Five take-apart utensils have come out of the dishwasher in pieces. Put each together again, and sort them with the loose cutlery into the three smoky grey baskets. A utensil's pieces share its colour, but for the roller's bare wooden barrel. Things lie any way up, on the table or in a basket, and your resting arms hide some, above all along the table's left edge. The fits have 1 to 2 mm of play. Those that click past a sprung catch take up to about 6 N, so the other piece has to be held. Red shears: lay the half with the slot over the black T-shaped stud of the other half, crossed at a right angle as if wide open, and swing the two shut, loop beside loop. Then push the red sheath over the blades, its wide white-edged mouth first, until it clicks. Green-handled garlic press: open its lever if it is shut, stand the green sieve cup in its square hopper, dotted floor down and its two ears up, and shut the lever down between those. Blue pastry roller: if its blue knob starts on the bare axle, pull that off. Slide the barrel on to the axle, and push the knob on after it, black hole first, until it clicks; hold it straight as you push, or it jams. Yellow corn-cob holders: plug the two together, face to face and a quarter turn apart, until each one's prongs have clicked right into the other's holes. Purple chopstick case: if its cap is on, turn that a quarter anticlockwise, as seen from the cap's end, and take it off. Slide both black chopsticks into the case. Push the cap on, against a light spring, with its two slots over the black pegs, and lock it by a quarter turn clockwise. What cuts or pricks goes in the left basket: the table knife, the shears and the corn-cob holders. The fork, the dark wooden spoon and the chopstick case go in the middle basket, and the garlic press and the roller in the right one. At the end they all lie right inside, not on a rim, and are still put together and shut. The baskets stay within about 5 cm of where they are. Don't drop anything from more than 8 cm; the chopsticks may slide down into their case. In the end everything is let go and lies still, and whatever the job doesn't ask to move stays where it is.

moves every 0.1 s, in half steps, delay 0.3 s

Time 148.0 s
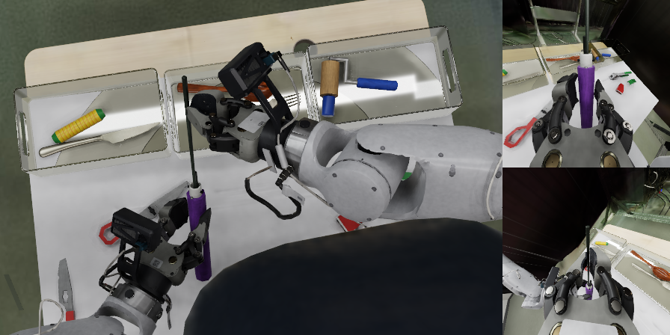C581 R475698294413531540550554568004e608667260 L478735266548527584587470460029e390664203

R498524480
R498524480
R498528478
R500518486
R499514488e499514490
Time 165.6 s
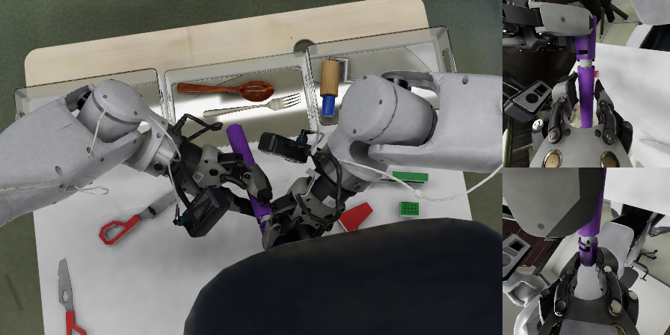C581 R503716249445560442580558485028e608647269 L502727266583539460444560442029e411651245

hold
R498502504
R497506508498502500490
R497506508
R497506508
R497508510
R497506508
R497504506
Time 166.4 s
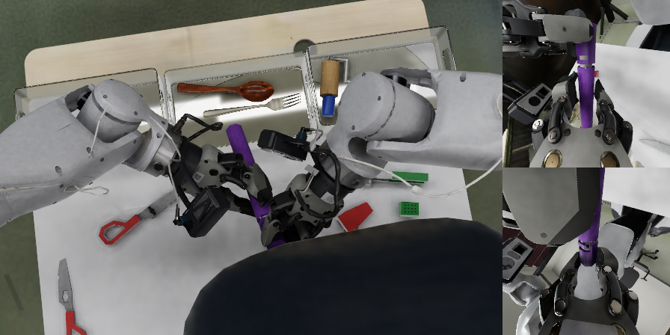C581 R503717251445560442580558484028e608647269 L502727266583539460444560442028e411651245

R500502504
hold
hold
hold
hold
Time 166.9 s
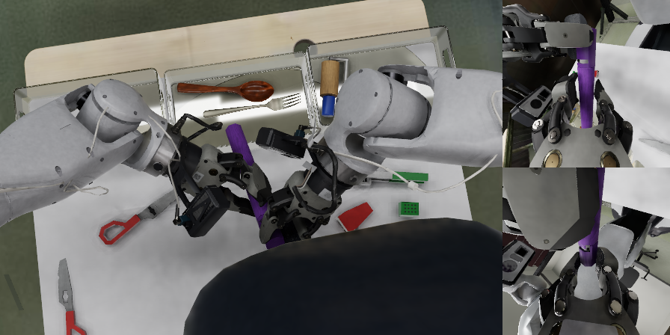C581 R502718252444559442579559483028e609649268 L502727267584538461445560442028e409652244

R498500502497508508490 L502500500501494494490
R498500502494514517490 L502498500503490488490
R500498500491518525490 L502498498504486480490
R500498502491522529490 L502496498507482475490
R500498500489524529490 L502498496505482472490
R500498500489522529490 L502498496505482472490
R500498502489522531490 L502500498507482475490
R500500502489524531490 L502500498507482475490
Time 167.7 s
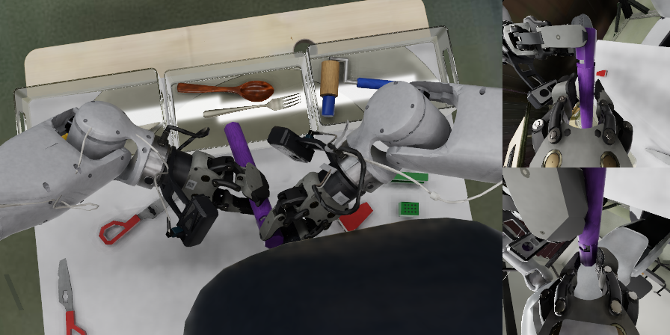C581 R502717252425541448561573468028e614654262 L502727267593525473464572440028e406656239

R500500500487524529490 L502500498505482474490
R502498500487522529490 L502500496505482474490
R502498502489522531490 L502500498507482475490
R500500500489522531490e502546466 L500502498505482474490
R500504498489518523490e499540472 L500504496504488480490
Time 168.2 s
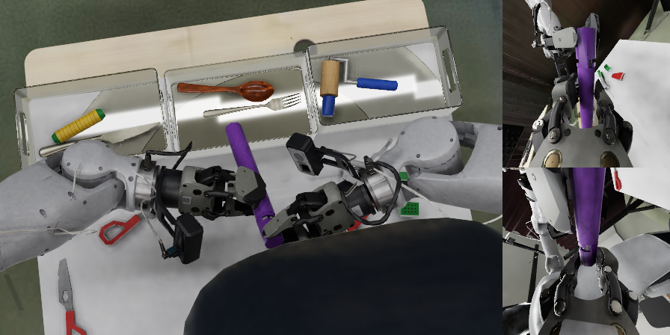C581 R501716253408512463530582451028e619662254 L502726267600503491492581443028e405664233

R500504498490514517490 L501506494503490486490
R500500500495506508490 L500502498501494492490
hold
hold
hold
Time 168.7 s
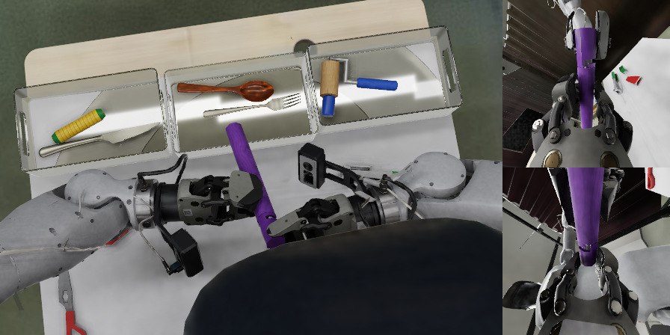C581 R502715253403491476507582443028e619669249 L502726267599487502512583446028e407671228

R500500502500500500514
R500500502500500500514
R500500502500500500512
hold
hold
hold
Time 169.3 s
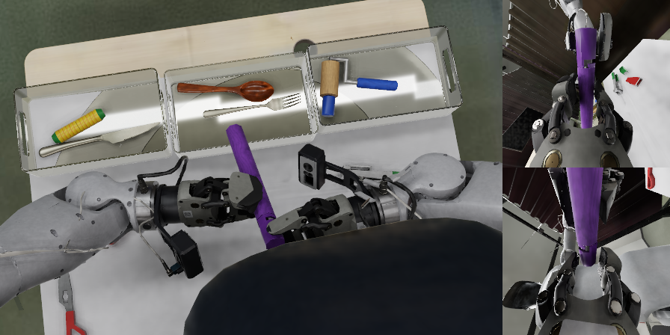C581 R502716253403492476507582443041e619669249 L502726267599487501512583446028e407672228

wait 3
R527502507
R557504514
R570520522503500488513
R568530521506498481513
R545520515505498487508
R527518509505498487500 L489500511493496507490
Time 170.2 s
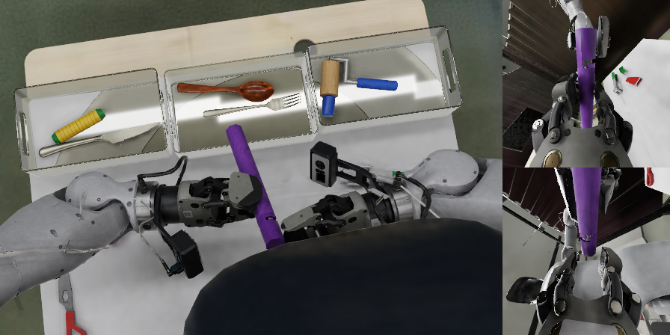C581 R510717255404494474510582443046e622667248 L502726267599487502512583446028e407671228

R524520503504494482500 L478500522484492516490
R527522507506494481500 L464496532480488522490
R527522509506494481500 L460492534477488524490
R527522507506496483500 L460492536477488524490
R525522507506496483500 L462492536477486524490
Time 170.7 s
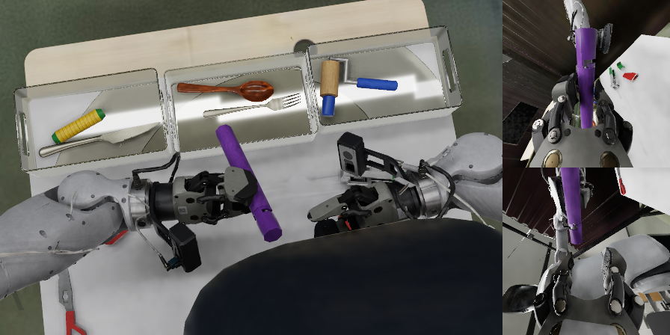C581 R519723257405512470527582449054e626661246 L497727272600501509505576436028e402665226

R528524505506494481500 L466494537477484524490
R525522507506494481500 L468494537477484524490
R525520507506496481500e509492491 L476494538477484524490
R527520507506496483500e509494491 L480496540480482522490
R527520507506496483500 L488498541480480520490
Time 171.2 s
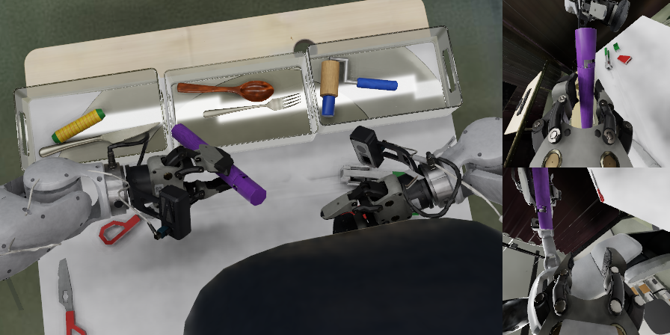C581 R526729258411529465543578455054e628657246 L488728281594527520500559420028e394655225

R525524507506494481500 L490498541480480522490
R525520509506494483500 L497498542480480520490
R525520507506494483500 L501500544482478520490e503500506
R528522505506494481500 L510506541482476520490e511508513
R526522505506494481500 L516508542482476518490
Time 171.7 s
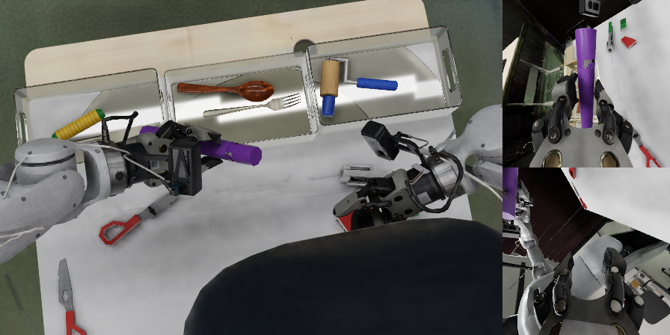C581 R531734260418544463556573461054e630655245 L485729290583549528505543410028e393650226

R525522507506496483500 L522516541482476518490
R525522507506496483500 L525518547484474518490
R528522505504494480500 L529524547486474519490
R526520505504494480500 L533528548486472519490
R523520507506494483500 L537534546486472517490
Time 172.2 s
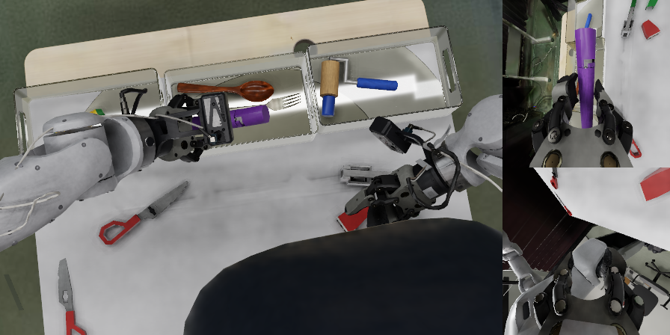C581 R539741262430560462572562468054e630653246 L488735302561571536523528407028e400652233

R524520505506494485500 L541536545488472517490
R514514502503496490500 L527524527493484511490
R514514503503496488500 L529524525493484509490
R520518504506494485500 L528538541490474515490e573532530
R514512503503496490500 L531526528493484509490
